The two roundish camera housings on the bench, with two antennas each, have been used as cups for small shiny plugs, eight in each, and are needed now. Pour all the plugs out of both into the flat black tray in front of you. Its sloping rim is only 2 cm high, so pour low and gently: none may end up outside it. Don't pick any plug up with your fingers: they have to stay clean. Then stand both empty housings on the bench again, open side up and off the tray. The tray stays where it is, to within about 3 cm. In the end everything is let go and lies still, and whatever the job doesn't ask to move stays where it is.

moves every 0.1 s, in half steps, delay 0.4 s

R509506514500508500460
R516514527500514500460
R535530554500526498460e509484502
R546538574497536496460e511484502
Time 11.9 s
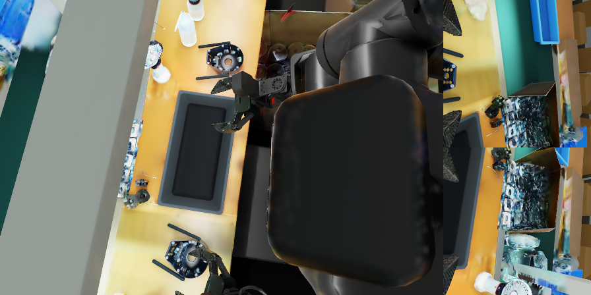C580 R486700315419559500499499600095e617626310 L467700203422558524531502595095e596629171

R558548584499540494476
R559548590499546496487
R562550594497550496495e498504480
R560548594498548498500e493510497
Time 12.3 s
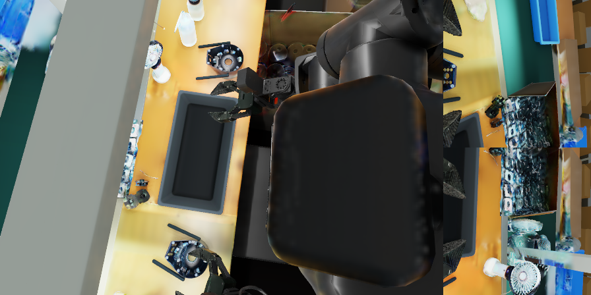C580 R492705325421559513517500599049e618624307 L467700203422558524531502595095e596629171

R556548593499544496500
R558548594499546496500
R554544593500548498500e479530496
R556544595500548498500e478532511
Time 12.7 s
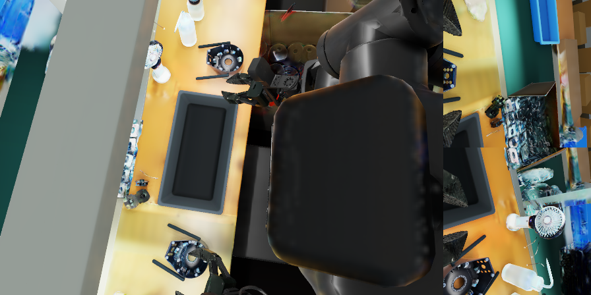C580 R504715344431561538549501587035e617625302 L467700203422558524531502595095e596629171

R548542586500540498500
R545538583500540500500
R533526561500532500500e480526522
R519518541500520500500e488514533
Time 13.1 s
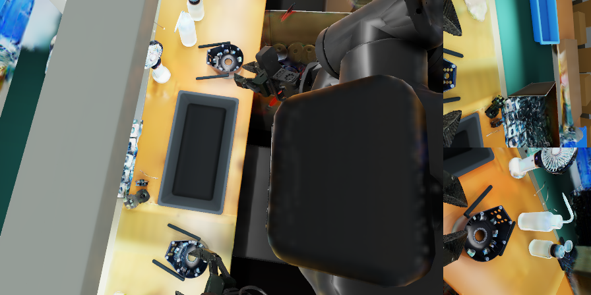C580 R516725363450564559576500565035e614631300 L467700203422558524531502595095e596629171

R504508520500506500500
R499504504
hold
hold
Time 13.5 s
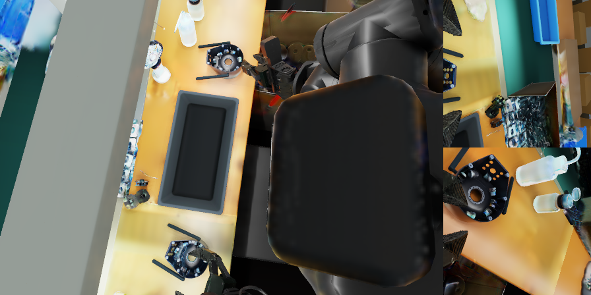C580 R524730376464564568588500547035e610635302 L467700203422558524531502595095e596629171

R490508510
R480518522
R468530541e471526557
R462540555e459530571
R463536548
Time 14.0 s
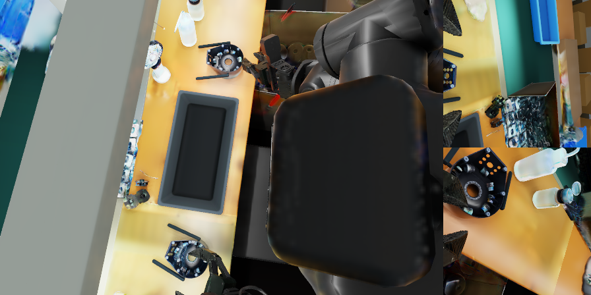C580 R524732377465564568589500545035e608637307 L467700203422558524531502595095e596629171

R469532537
R481526526e473512540
R486518521e481504545
R492508510500498500465
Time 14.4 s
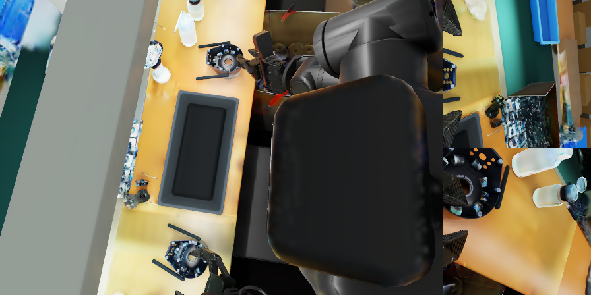C580 R518739386466564568589499545035e602641315 L467700203422558524531502595095e596629171

R495502503500500500465
R498500500500500500475
R500500498500500500493
R500500500500500500493
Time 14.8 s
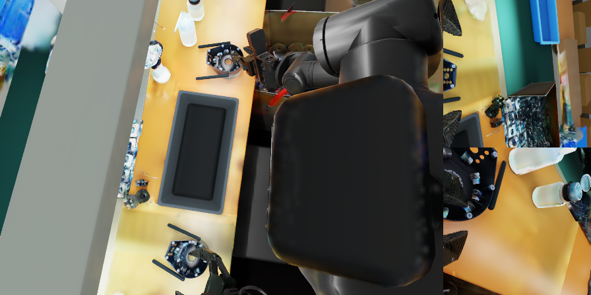C580 R516743390465564568589500545025e598644321 L467700203422558524531502595095e596629171

R500500500500500500493
R500486498
R500470500
R498456502
R501448506e524468530
R501468504e515478525
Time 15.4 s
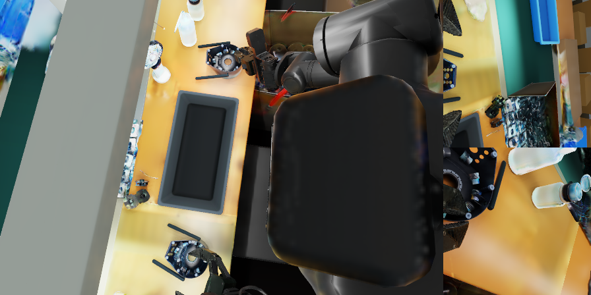C580 R516743390466565568589500545008e599643322 L467700203422558524531502595095e596629171

R498488502
hold
hold
hold
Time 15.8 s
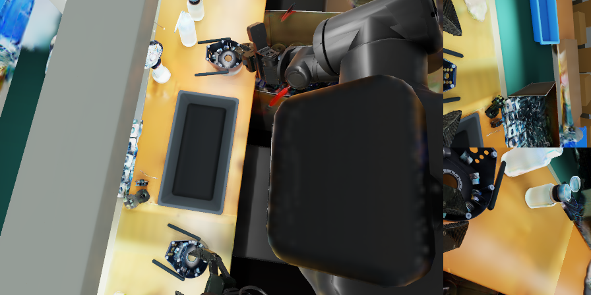C580 R516735390466565568590500544008e602640324 L467700203422558524531502595095e596629171

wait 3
R493498487
R485498475
R468498445500496500493
R459496427500494500493
R444492405499484496493e489508504
R432488397500476492493e485506517
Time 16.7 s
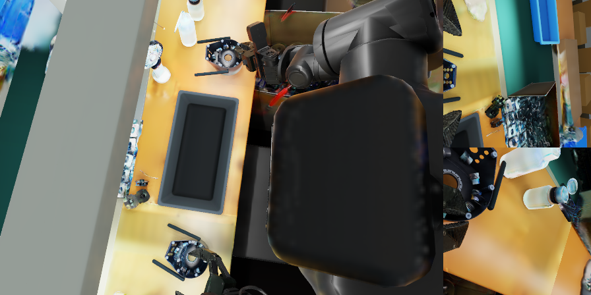C580 R515734388466564569589499545008e602639325 L467700203422558524531502595095e596629171

R426482407505466485493
R428480419509460482493
R431478432509456484493
R436478437511456483493
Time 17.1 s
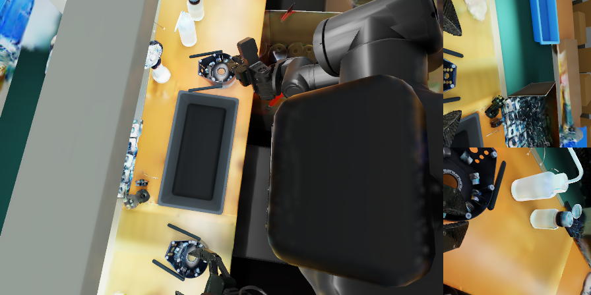C580 R505733371462565566584495554008e600640325 L467700203422558524531502595095e596629171

R440476445513456485493
R438476445511456485493
R443474448512456487493
R443472450512454489493
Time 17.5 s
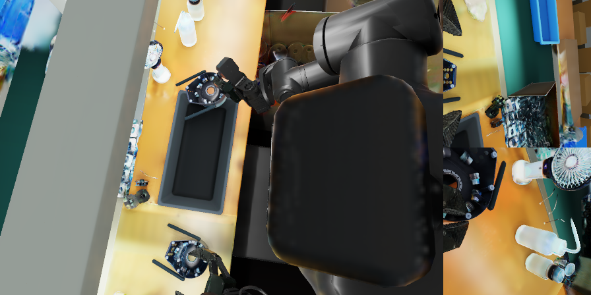C580 R492729356453567557563480575008e595641333 L467700203422558524531502595095e596629171

R448474453513454491493
R448472455515456493493
R454474454514456491493
R454474454513456493493
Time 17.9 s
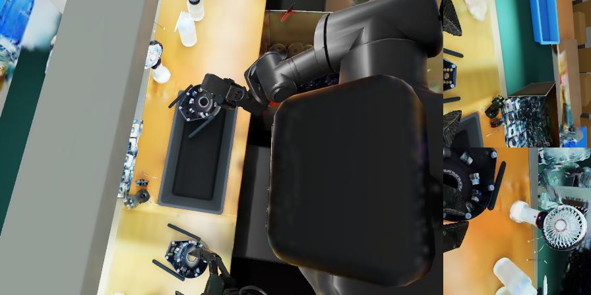C580 R483726346445568547537470588008e589640342 L467700203422558524531502595095e596629171

R455474458515456495493
R461476457515456495493
R463478457514456497493
R463480460516456497493e458486527
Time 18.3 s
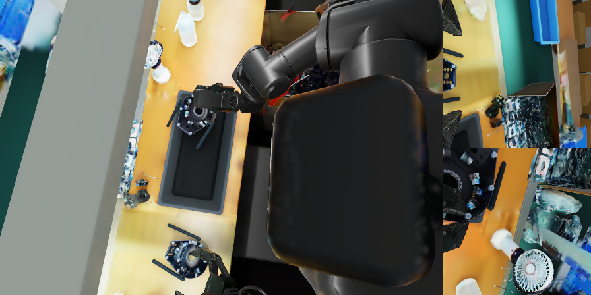C580 R473721335435569532501458591008e579637352 L467700203422558524531502595095e596629171

R470482461516458497493e460486522
R469482457514458499493
R474486460516458499493
R476488462516458501493
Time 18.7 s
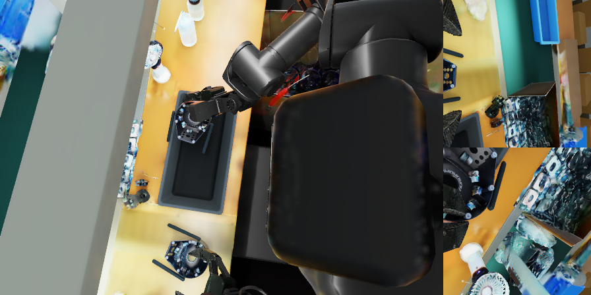C580 R467718326430569518471450581008e569634359 L467700203422558524531502595095e596629171

R478488462515458501493
R482490463515458501493
R483488465517458505493
R487488466517460505493
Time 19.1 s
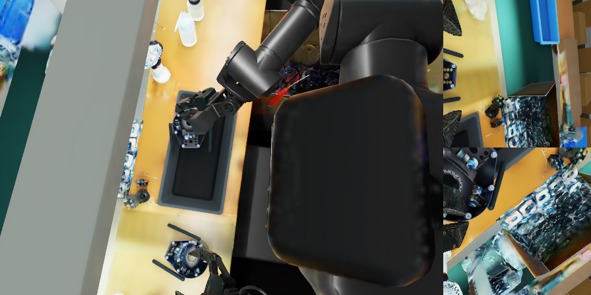C580 R462715318428569505450443566008e562631363 L467700203422558524531502595095e596629171

R491490467515460505493
R490490469516460507493
R495494475518460507493
R499494474516460507493
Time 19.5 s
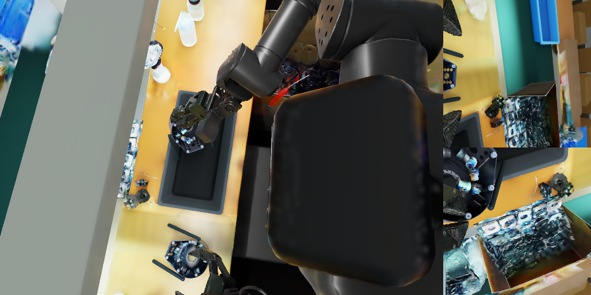C580 R460713308428568488433436537008e555626368 L467700203422558524531502595095e596629171

R502494479516462509493
R503496483517462511493
R507498484515464513493
R508500488515464513493
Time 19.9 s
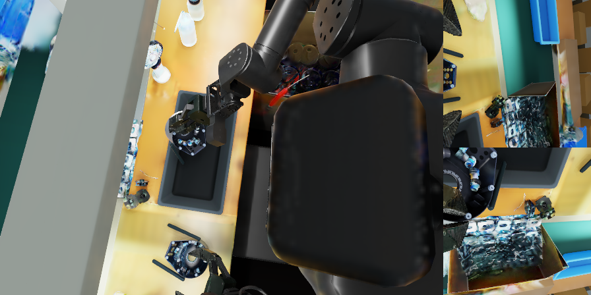C580 R459712301430567475429430512008e552622370 L467700203422558524531502595095e596629171

R513502491515464515493
R509500496516466519493
R514502499515472522493
R514502499511474524493
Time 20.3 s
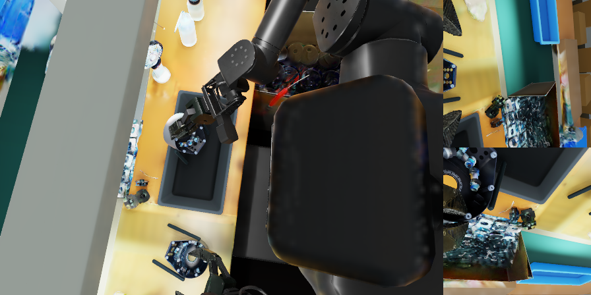C580 R461710295434564460438424481008e551618372 L467700203422558524531502595095e596629171

R518506500509478525493
R517508503509484525493
R519508502509488525493
R516504499507488525493
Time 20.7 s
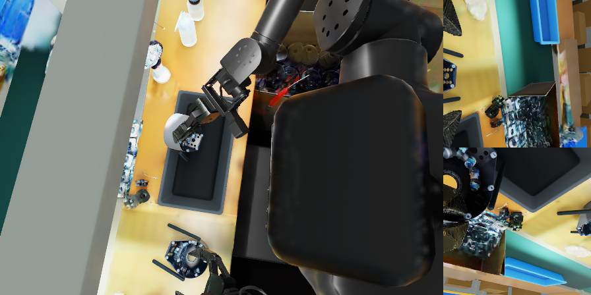C580 R464709293434557451458418461008e551616373 L467700203422558524531502595095e596629171

R516504499505490524493
R515504501505492525493
R516504499505492525493e518526486
R516504499503492526493
